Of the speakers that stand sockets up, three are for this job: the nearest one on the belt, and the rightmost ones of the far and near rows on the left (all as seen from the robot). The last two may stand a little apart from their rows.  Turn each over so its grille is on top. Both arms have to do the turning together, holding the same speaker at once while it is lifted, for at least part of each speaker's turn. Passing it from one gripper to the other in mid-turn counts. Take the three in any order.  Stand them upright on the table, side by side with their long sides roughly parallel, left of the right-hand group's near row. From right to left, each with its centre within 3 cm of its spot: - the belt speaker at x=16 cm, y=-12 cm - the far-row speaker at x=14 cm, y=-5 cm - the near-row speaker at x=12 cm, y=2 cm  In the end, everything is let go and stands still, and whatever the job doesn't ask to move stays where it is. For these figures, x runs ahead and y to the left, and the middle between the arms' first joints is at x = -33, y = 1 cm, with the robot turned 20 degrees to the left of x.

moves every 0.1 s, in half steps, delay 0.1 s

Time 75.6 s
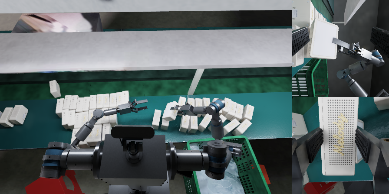C558 R556790399460582541581552474046e624776327 L509779408597500524500400500092e380791321

R516502491486490467490 L491500498
R518504489486492467490 L491500498
R516504489486492467490 L493498498
R516504489486492467490 L493498498
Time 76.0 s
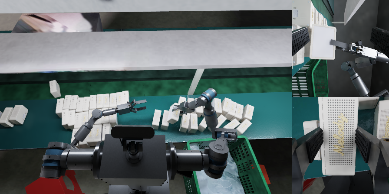C558 R560791397481594529593527475046e618767346 L507779407597500524500400500092e378791320

R516504489487492468490 L493500498
R514504490487492470490 L496500499
R508512493492494479490 L496500499
R505522496495496489490 L496500499
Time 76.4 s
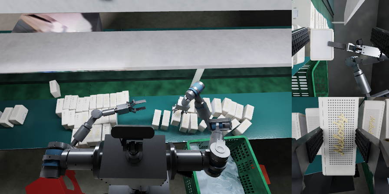C558 R563793394500598519598504479046e610760356 L506778407597500524500400500092e378791320

R504526499496500495490 L496502499
R502526499 L496500499
R502526499e495524483 L495500497
R500526500e495524483 L495500497
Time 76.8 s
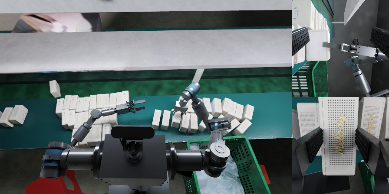C558 R564799394504599516598499480046e610762355 L505778407597500524500400500092e377790319

R500528500 L496500499
R502526501 L496500499
R502526501 L496500499
R500526500 L496500499
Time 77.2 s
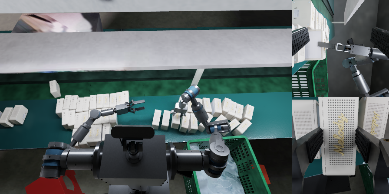C558 R564804394504599516598499480046e610765352 L504778406597500524500400500092e376790319

R500524500 L496500499
R500522500 L496500499
R502520499e493518483
R502518501e493518483
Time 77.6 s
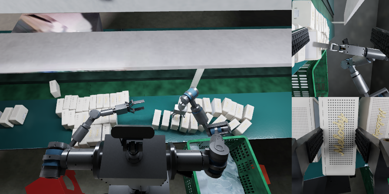C558 R564809394504599516598499480046e611768349 L504778406597500524500400500092e376790319

R500518500
R500516500
R502514499
R502512501
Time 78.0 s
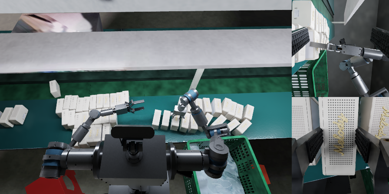C558 R563813393504599516598499480046e610771346 L504778406597500524500400500092e376790319

R501512502
R500512500
R502510499
R502508501
